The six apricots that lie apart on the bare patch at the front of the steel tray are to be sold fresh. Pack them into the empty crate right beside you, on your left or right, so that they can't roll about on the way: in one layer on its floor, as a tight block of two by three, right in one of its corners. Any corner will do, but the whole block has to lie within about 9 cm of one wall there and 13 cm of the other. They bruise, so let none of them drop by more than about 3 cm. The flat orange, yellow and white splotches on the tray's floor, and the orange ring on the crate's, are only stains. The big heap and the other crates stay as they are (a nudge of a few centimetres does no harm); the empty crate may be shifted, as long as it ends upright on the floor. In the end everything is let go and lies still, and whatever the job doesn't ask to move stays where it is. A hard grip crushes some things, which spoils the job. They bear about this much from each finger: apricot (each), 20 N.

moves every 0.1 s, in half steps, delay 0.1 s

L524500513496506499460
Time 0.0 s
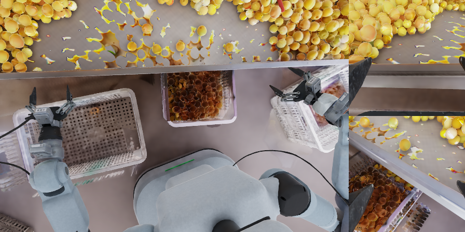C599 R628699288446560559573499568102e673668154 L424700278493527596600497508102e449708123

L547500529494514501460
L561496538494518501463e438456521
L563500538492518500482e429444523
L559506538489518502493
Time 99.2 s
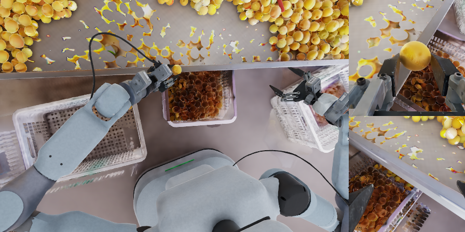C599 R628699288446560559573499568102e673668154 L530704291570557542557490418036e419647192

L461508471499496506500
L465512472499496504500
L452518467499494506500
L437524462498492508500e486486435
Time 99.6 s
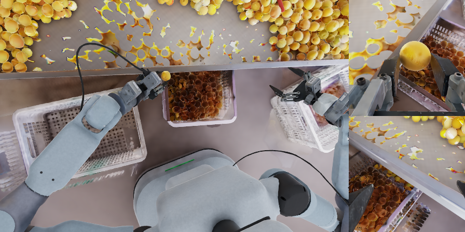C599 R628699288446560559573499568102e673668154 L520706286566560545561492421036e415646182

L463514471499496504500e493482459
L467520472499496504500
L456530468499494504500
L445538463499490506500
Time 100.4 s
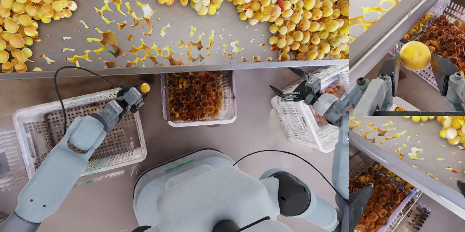C599 R628699288446560559573499568102e673668154 L502716275557565551569497427036e412645163

L473534474
L475538476498494500500
L471546475498494502500
L460562467496492501500
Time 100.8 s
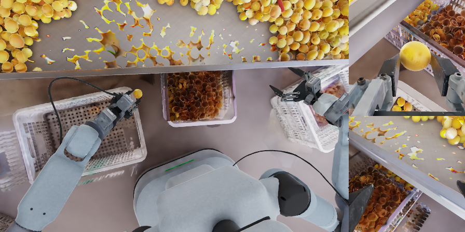C599 R628699288446560559573499568102e673668154 L495724270554566553572497430036e412647155

L476538478
L474544478498494502500
L472554479500492502500
L468570470496490501500
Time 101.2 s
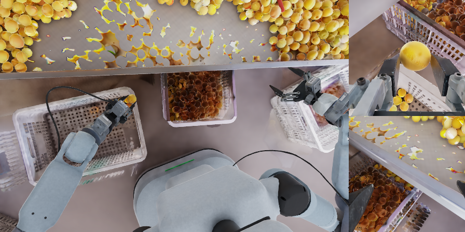C599 R628699288446560559573499568102e673668154 L489733266551567555575498433036e413648151

L478546479496494499500
L478546481498496500500
L473556482500494500500
L467574472496492501500
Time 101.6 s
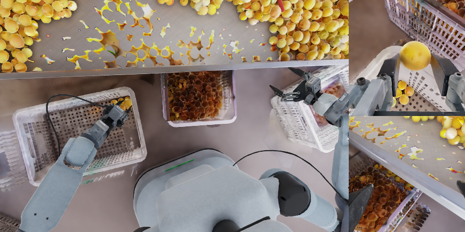C599 R628699288446560559573499568102e673668154 L484743263548567556577498436036e413649148

L478550481498494502500
L479548485498494500500
L477558485498494500500
L468576477496494501500
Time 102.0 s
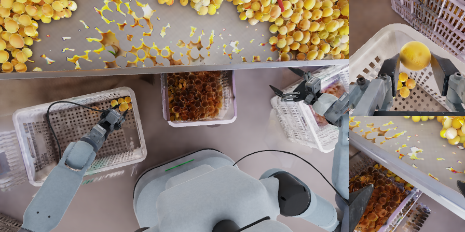C599 R628699288446560559573499568102e673668154 L480753260546567558580497440036e413651148

L479550483e502516500
L479550485498496502500e502520502
L478558489
L473574484498494502500
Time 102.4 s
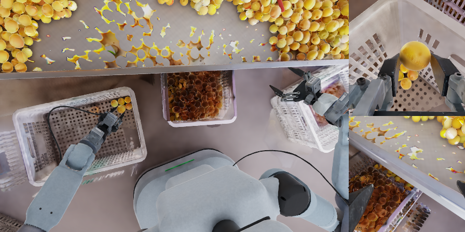C599 R628699288446560559573499568102e673668154 L476764257544568559581497442036e413654149

L478552487496496501500
L483552486496496501500
L479560491
L477578485496496501500
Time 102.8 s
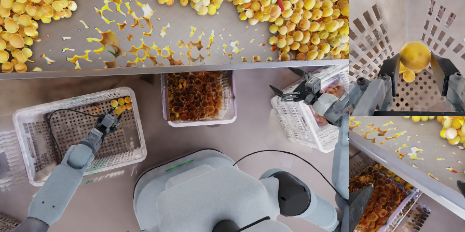C599 R628699288446560559573499568102e673668154 L472774255542569559583497444036e413657153

L478554489
L481552492
L479562495498498502500
L475580491495496503500e508542520
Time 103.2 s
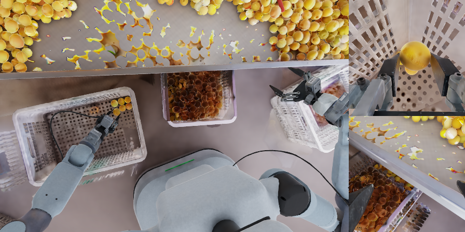C599 R628699288446560559573499568102e673668154 L468786254541570559584497445036e414662158

L479554491e507532508
L482552496
L481560502498498502500
L480568498
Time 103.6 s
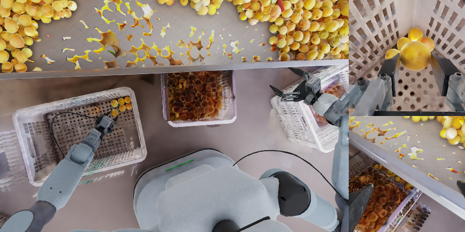C599 R628699288446560559573499568102e673668154 L465798253539571559584497446036e415668162

L481552494
L485544495495500503500
L488538497
L492532498e509524504
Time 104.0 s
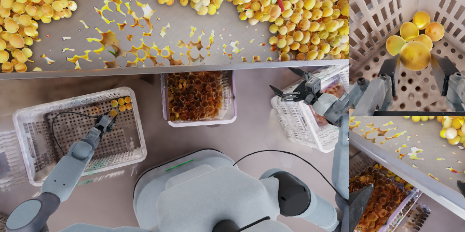C599 R628699288446560559573499568102e673668154 L462807253538572557585497447036e417674167

L491528496e508522500
L492522498
L498518502
L496516501
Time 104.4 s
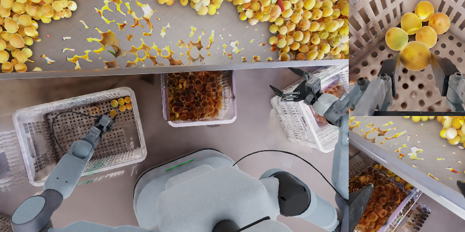C599 R628699288446560559573499568102e673668154 L461812253538573557585497447036e418677168

L496516499
L496516499
L498512500
L498506500
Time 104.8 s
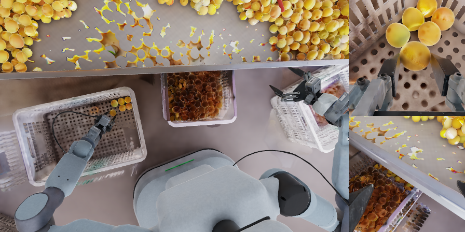C599 R628699288446560559573499568102e673668154 L461815253538573557585498447036e419679169

hold
hold
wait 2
L505514505
L510526510
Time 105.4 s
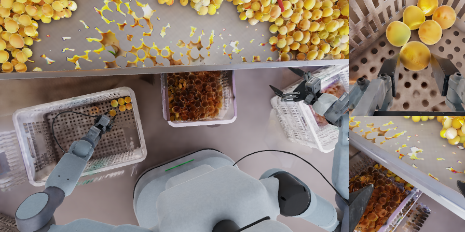C599 R628699288446560559573499568102e673668154 L460816254538573557585497447036e420680170

L510528510
L505524507
L499514504
L501508504
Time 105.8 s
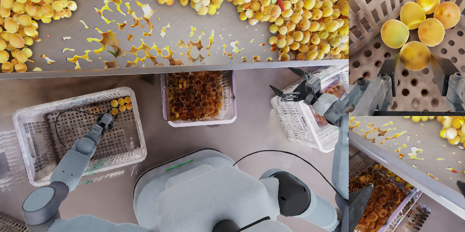C599 R628699288446560559573499568102e673668154 L462820255538573557585497447036e422684173

L500508508
L504510511
L506508511
L504506511
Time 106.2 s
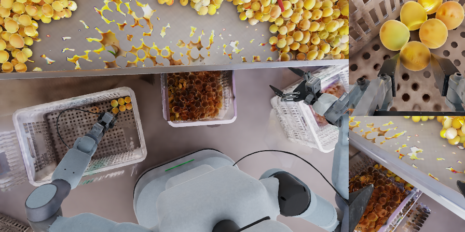C599 R628699288446560559573499568102e673668154 L463822257538573557585497447036e423686174

L503504507
L500504502
L500502502498500502514
L500500502498500502513
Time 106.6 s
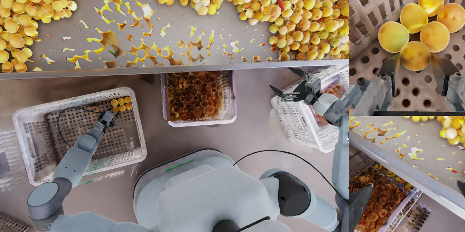C599 R628699288446560559573499568102e673668154 L464823258538573557585497447037e424686175

L499498504500500500510
hold
hold
hold
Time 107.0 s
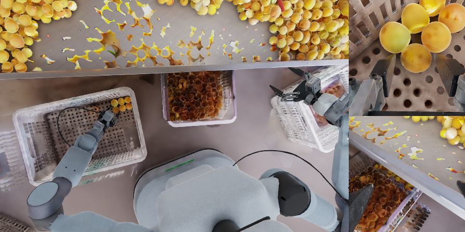C599 R628699288446560559573499568102e673668154 L464823259538573556585497447048e423686175

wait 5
L495482493
L491464486
L485432474500500500532
L488412469500500500532
L502394464502500500523
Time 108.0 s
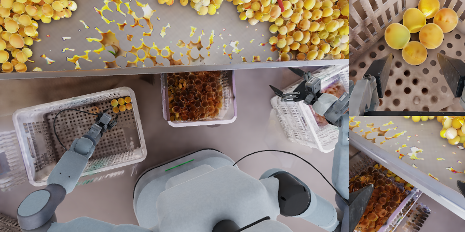C599 R628699288446560559573499568102e673668154 L461814254537574556585497447065e419679169

L516386463502500498507
L527384461e483432408
L524386464e492436406
L524402473
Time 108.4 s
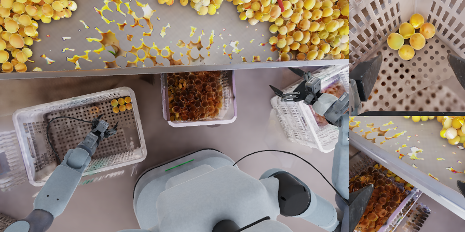C599 R628699288446560559573499568102e673668154 L461793246537574556585497448079e414664154

L522420476
L514454491
L506482499
L503496503
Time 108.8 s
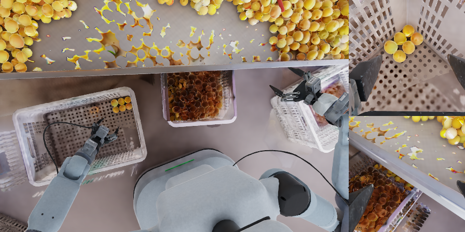C599 R628699288446560559573499568102e673668154 L463781242537574556585497448079e414657143

hold
hold
hold
hold
